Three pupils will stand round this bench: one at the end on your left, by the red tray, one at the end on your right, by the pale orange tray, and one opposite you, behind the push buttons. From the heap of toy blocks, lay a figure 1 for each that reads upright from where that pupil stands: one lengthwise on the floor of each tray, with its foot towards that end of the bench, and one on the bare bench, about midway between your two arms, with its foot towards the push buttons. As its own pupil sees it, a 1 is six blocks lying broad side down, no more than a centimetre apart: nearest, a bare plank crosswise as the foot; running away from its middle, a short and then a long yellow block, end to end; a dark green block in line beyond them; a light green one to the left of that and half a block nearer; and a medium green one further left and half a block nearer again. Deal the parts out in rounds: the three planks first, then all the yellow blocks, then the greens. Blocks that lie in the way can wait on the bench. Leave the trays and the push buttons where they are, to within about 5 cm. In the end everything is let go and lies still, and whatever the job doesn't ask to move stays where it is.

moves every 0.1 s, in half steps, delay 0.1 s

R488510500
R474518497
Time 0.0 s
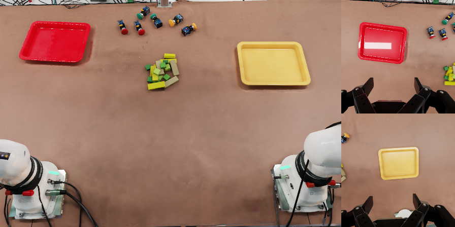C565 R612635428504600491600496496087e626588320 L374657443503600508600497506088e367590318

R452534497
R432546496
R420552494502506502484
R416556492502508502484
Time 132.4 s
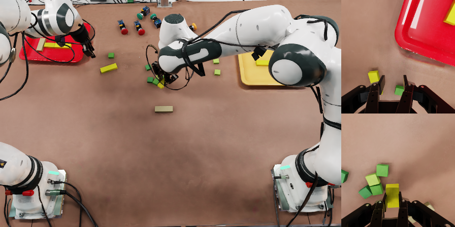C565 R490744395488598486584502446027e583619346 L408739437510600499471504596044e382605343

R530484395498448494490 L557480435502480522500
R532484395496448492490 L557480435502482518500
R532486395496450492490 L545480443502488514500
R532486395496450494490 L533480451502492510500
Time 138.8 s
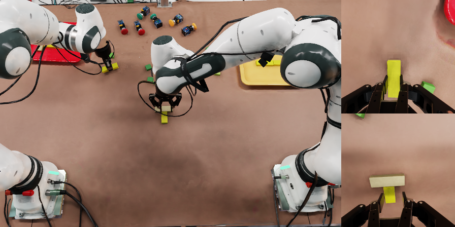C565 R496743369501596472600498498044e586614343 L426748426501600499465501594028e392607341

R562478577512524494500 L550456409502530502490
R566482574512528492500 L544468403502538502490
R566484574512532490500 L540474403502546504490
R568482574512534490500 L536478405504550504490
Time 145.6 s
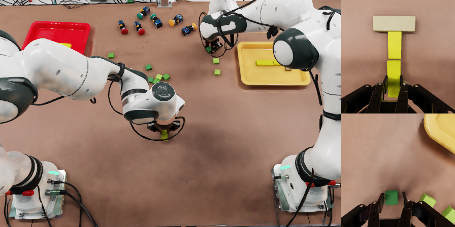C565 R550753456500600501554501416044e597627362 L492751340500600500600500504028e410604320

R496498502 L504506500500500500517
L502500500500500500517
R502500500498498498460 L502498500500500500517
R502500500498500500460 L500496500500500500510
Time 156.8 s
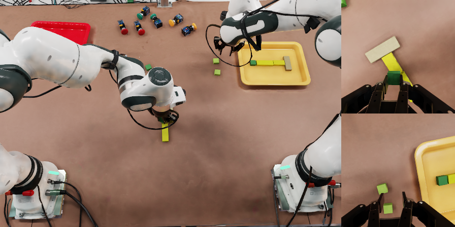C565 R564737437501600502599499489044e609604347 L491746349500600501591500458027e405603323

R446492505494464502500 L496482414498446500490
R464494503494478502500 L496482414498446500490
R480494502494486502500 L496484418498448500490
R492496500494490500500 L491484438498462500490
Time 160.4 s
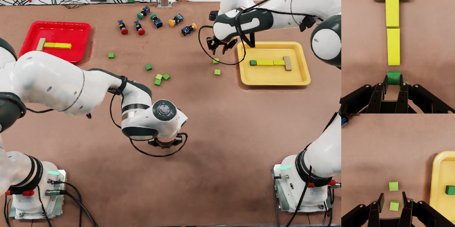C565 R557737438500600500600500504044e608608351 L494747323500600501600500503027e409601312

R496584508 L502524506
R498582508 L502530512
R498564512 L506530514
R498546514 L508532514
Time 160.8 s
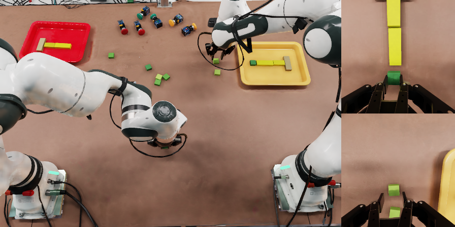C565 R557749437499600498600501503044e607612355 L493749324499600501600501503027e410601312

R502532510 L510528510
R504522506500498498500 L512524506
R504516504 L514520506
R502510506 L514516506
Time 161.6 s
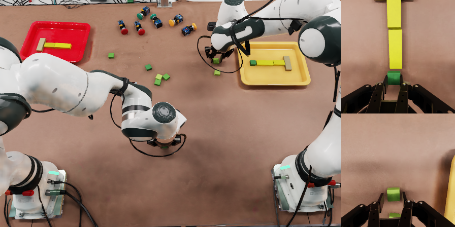C565 R557752437499600498600501504044e606614356 L493751324499600503600501503027e411602313

R502508506 L510506504500498498517
R502506504 L508500504500498498517
R502502504502500498460 L504496504500500500517
R502500502502500498460 L500496502500500500510
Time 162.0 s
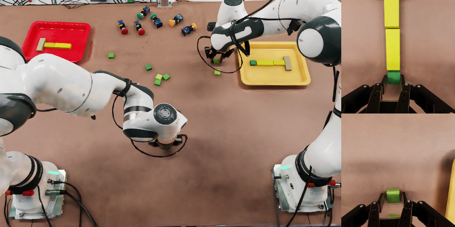C565 R557753437499600498600501504042e606615357 L494752325500600503600500504044e412603313

R502498502502500498460 L492482502500500502500
R502498500502500498473 L484472500500500506500
R506484496500500498473 L480454518
R508472490498502498473 L475436533
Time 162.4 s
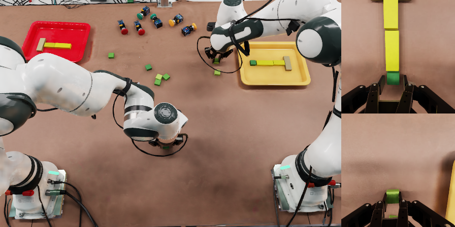C565 R557753438499600498600501505027e605615357 L494751327499600503600501505044e411603314

R520450486 L475432557498498502500
R534428481 L472434571498498500500
R559422477 L470448577496496498500
R577426470498504500490 L470460575494496498500
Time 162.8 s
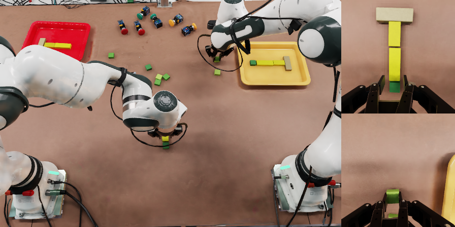C565 R560747439500600499600500504027e607612355 L492744339500600505600500508044e407601316

R593444460500504500490 L468472573494494500500
R599460454 L468476573494494500500
R599474448500504502490 L470478571494494500500
R595480450 L470478571494494500500
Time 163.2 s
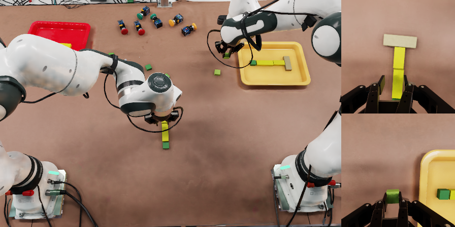C565 R574743437502600499600498502027e612606350 L489743353501600505599499513044e404600319

R591484450502504504490 L472480571494494502500
R589484450502506504490 L472480571492494502500
R589482450500506506490 L476482571492494502500
R587482448500506506490 L478486572492494500500
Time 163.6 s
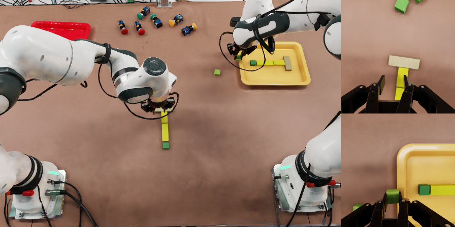C565 R586743434502600499600498501027e616603348 L485741365500600505598499518044e403601321

R587482450502506506490 L480490572492492500500
R587484450502506506490 L482494572492492500500
R583492450502506506490 L484496574490494500500
R581498452502504504490 L486498574490494500500
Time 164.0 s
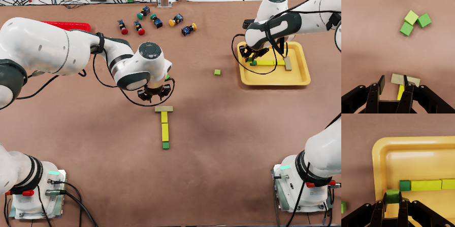C565 R599743430502600499600498499027e620600345 L481739378500600505597499524044e402602325

R557510459502504504490 L486498574490494500500
R535518465 L488498574490494498500
R513512472 L488496574490494498500
R500504478 L488496574490494498500
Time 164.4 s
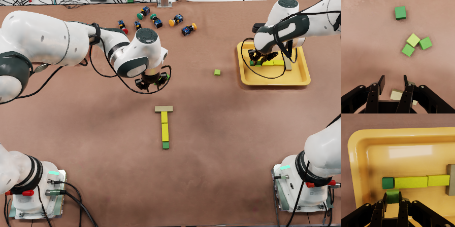C565 R607747427502600499600498497027e622599344 L478738393499600505596499529044e402605330

R496498484 L490494574492494498500
R496496486 L490494574492494498500
R496496486 L492496574490494498500
R498496486 L492496574490494498500
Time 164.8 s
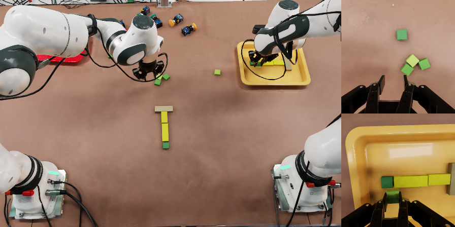C565 R607747427502600500600498497027e622599344 L474737405499600505594500534044e402607335

R498494488 L494496576490494498500
R500492490 L496496572490496496500
R498490494 L501498550490498496500
R498490496 L505498540492500496500
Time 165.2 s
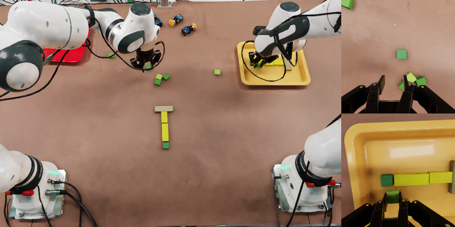C565 R607747425500600500600500497027e623599343 L471737418498600504592500539044e402611339

R498494498 L505498530492502496500
L507496526492504496500
L506494522490504496500
L506494516490504496500
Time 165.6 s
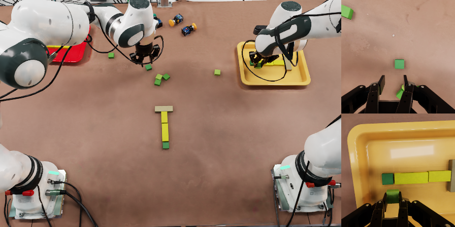C565 R607746425500600500600500497027e623598342 L470737424498600504592500540044e402614343

L508496512490504496500
L508496510492504496500
L510496508492504496500
L508496506492504494500
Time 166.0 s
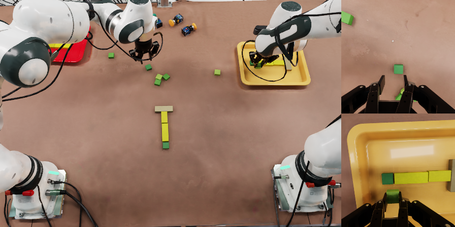C565 R607746425500600500600500497027e623598342 L470737428498600504591501541044e402616344

L508496506492506494500
L508496502492506494500
L510496496492506496500
L512496490490504496500
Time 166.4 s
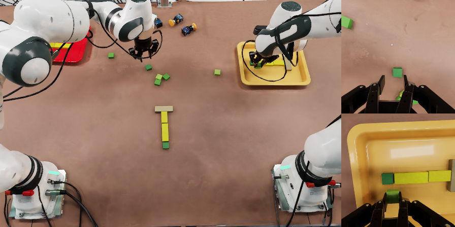C565 R607746425500600500600500497027e623598342 L469737430498600504591500541044e403617345

L512496488490504496500
L512496488492506496500
L512498488492506496500
L510498490494504496500
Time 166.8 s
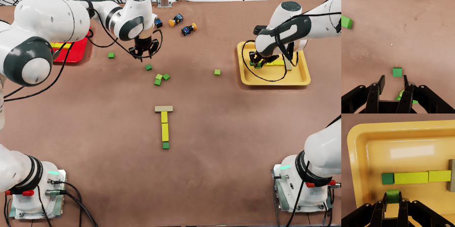C565 R607746425500600500600500497027e623598342 L470736429499600502592500540044e403617345

L506498492
L504500496
hold
hold
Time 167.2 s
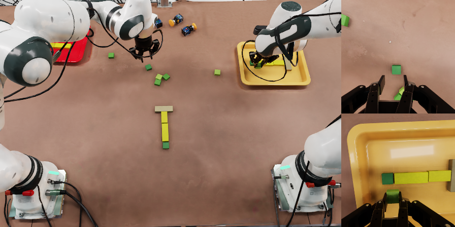C565 R607746425500600500600500497027e623598342 L471736428500600500592500539044e403617345

hold
hold
hold
hold
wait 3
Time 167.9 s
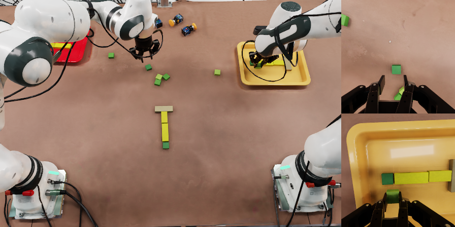C565 R607746425500600500600500497027e623598343 L470736428500600500592500539044e403617345

hold
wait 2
R502502500496500500490 L504510502
R502506500492500500490 L508522506502500498500
R502512502494500502490 L510548506
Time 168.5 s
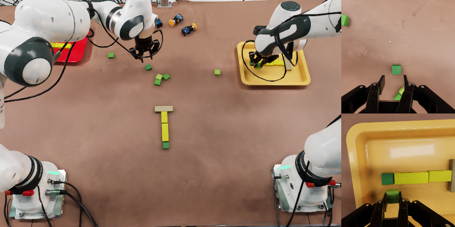C565 R607746425500600498600500497027e623599343 L470737428500600500592500539044e403618346

R502518504 L514570508
R502522504 L512576506
R500522504 L510572508
R498518506 L508554508
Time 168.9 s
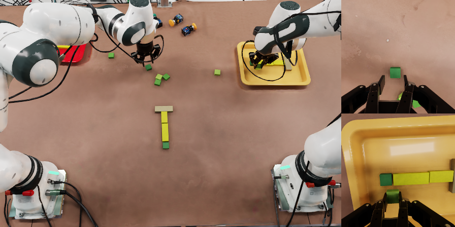C565 R607749425500600496600500496027e623600345 L471747428500600500592500538044e405622348

R498516508 L506538510
R498510508 L504522506500500498500
R498506508 L500514502
R498502508 L502508502
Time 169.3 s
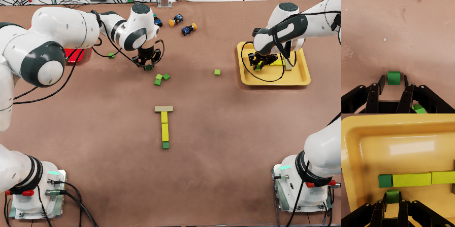C565 R607751425500600495600500496027e623601347 L471752428500600499592500539044e406625349

R498500508 L502504502
R498500506
hold
hold
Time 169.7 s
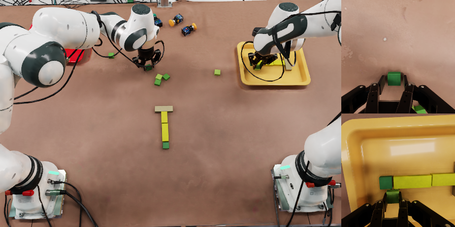C565 R607751426500600497600500497027e623601347 L471753428500600499592500539044e406625349

hold
R500502496498500500517
R500500496498500500517
R500498496498500500517 L498500498500500500460
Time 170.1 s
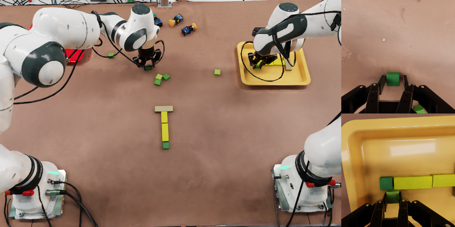C565 R607751426499600497600501497034e623601347 L472753429500600500592500539044e406626349

R500498498498500500510 L498500498498500500460
R502486488496500498500 L498498498498500500460
R502472480492500498500 L500498496498500500473
R483454476492500498500 L496484492498500502473
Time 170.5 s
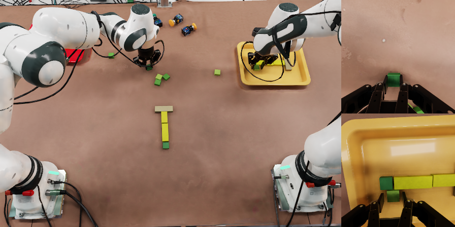C565 R607751425499600496600500497044e623601347 L471753429501600500592499539027e406626350

R462436479494500498500 L492470488496500504473
R438430485500502498500 L478448494
R420434488502506498500 L462424499496498504490
R410446488504510498500 L442422513498492502490
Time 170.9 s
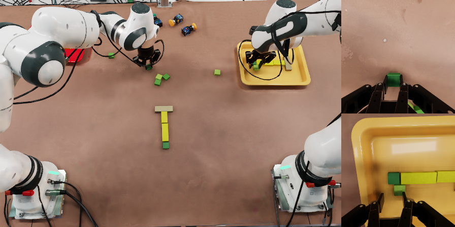C565 R600746425499600495600501498044e621599344 L470750429500600499592500539027e405624349

R406458486504514496500 L424428518500486500490
R410470484502516496500 L408450520500478500490
R412474482502516496500 L400468514500474502490
R416478482502516496500 L396480510500470502490
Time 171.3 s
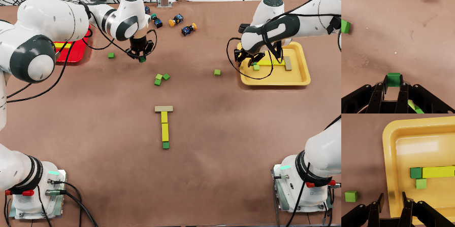C565 R583742422498600497600502493044e617598342 L458743436501600499588500548027e400620349

R418478484500516496500 L400484510500466502490
R418480486500516494500 L402484510502464502490
R416482488500516494500 L402484510502462502490
R416486488500516494500 L404484510502460502490
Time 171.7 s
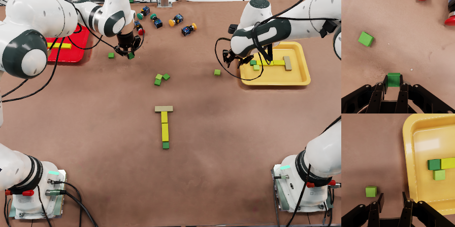C565 R569740420497600497599502487044e613598341 L444743441501600499580500560027e395617350

R416490488500516494500 L404482510502460502490
R416494490500516494500 L404482510502460502490
R416498492500514492500 L406482510500460502490
R416498494500514492500 L406484510500460502490
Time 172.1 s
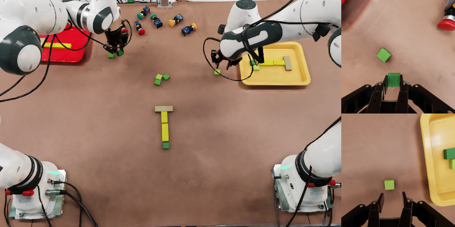C565 R557739417496600498598503481044e610599340 L432743445501600499570500572027e392616351

R416498496500514492500 L406484510500460502490
R416498496502514492500 L406484510502460502490
R418498498502514490500 L408484510502460502490
R416498498502514490500 L408482510502460502490
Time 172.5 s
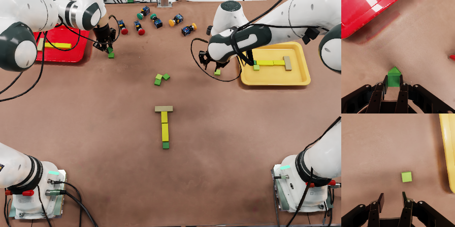C565 R542738415496600498597503475044e604602341 L416743450500600500554500584027e388616352

R416498498502514490500 L410482510500460500490
R416498498502514492500 L410482510500460500490
R416498500502516492500 L410484512500460502490
R416498500504516490500 L410484512500460502490
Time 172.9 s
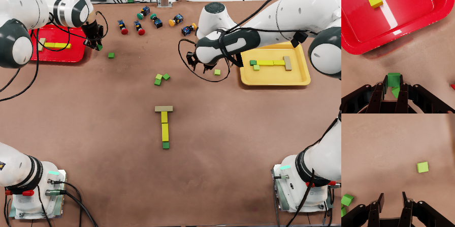C565 R530738413496600498595503470044e600604342 L404742454501600500541500591027e384616353

R416498500504514490500 L412484514500460502490
R414498500504514490500 L414486516500460502490
R416498502504514490500 L414486520500460502490
R416498504504516490500 L413490524500462502490
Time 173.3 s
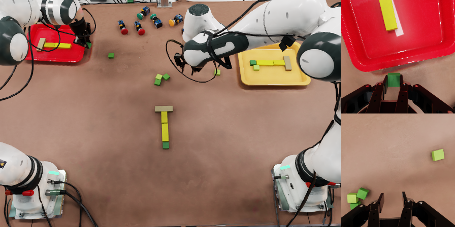C565 R516737410496600498593503464044e594608343 L390742457501600500525499597027e380616354

R416498506504516490500 L415492526500466502490
R416500506506516490500 L415502528498472502490
R416500506506514490500 L417512530498476502490
R416500506506514490500 L441528525496482502490
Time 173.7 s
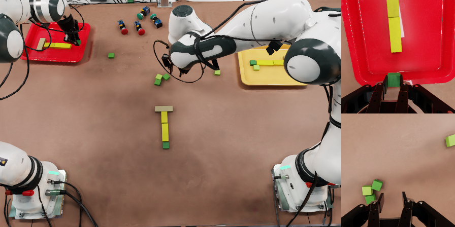C565 R501737407496600497591502458044e587613344 L375742461501600501511498599027e377617356

R422498508508512490500 L466538517496488502490
R444500515508510490500 L488534512496492502490
R454500517508508490500 L500520508
R462498517508508490500 L504506508
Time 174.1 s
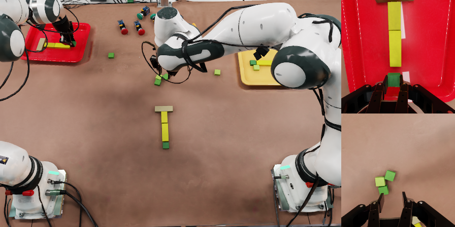C565 R490737406496600497589502455044e582618344 L372747462501600500509500600027e375620358

R466498517508508490500 L502498508
R470496515508506490500 L502494506
R478498515508506490500 L502496504
R482498516508506490500
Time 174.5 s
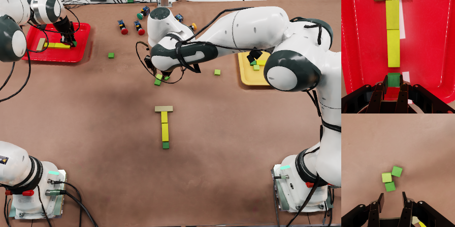C565 R485736405496600497589502454044e579621345 L372746463501600500508499600027e375621359

R486498518508506490500
R488496516508506490500
R488496516508504488500
R486496516510504488500
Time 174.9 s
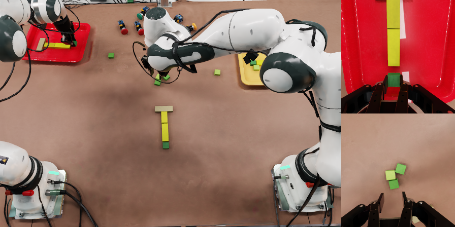C565 R482736405496600496589502454044e578624345 L373747463501600500507500600027e376621359

R492498516510504490500
R496498516510506490500
R504498516508506490500
R506496518508506490500
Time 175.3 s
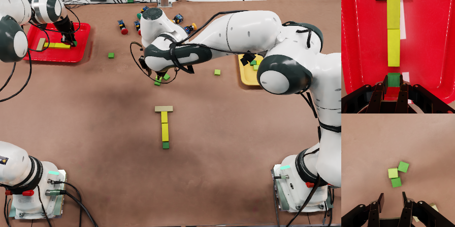C565 R480736405496600497589502454044e577625345 L373747463500600500506500600027e376621359

R508496518508504490500
R508496516508504490500
R504498512508504492500
R500500506506504494500
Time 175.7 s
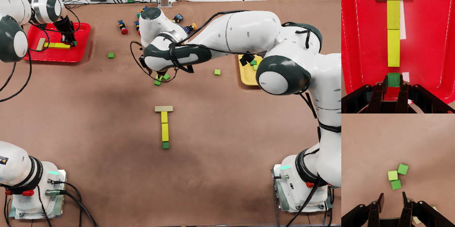C565 R481736407499600499588500453044e576625344 L373747463500600500506500600027e376621359

R500500504
hold
hold
hold
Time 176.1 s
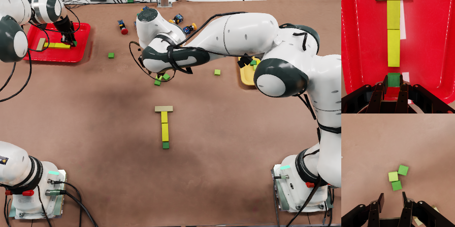C565 R481736407501600501588500452044e575626344 L373747463500600500506500600027e376621359

hold
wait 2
R500508498500494502500 L498502498500502502490
R500516500500488504500 L498506498500500504490
R504534498502474504500 L496512498
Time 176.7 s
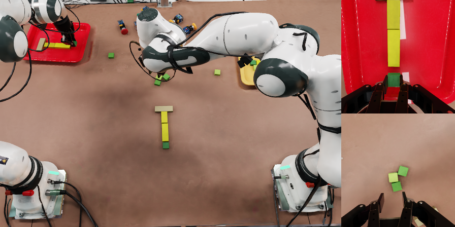C565 R482737407501600502589499454044e575626344 L373747463500600500507500600027e376622359

R506548496502462504500 L496518498
R506562494500464506500 L490522500
R504566492500472506500 L486526502
R500560494500482506500 L486522504
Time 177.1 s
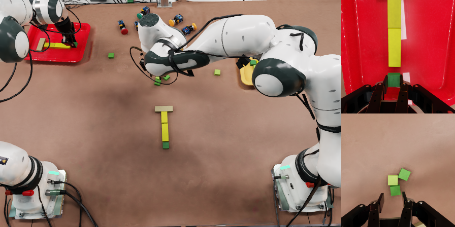C565 R483744407502600502594499465044e574628345 L373749462500600499507501600027e376622360

R498550496500488506500 L486520508
R494536494498490506500 L490514510
R494524496498492506500 L492510512
R496516496498494504500 L494506512
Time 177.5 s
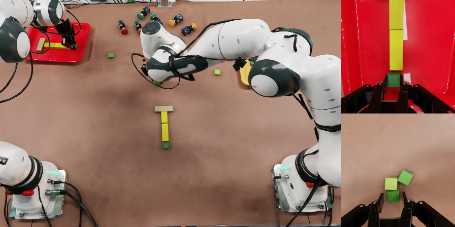C565 R484751407502600502595499468044e573631346 L372751461499600498506502600027e376623360

R498512494498494504500 L494506512
R496508496498494504500 L494506512
R496506496498494504500 L494506510
R494504498500494506500 L494506508
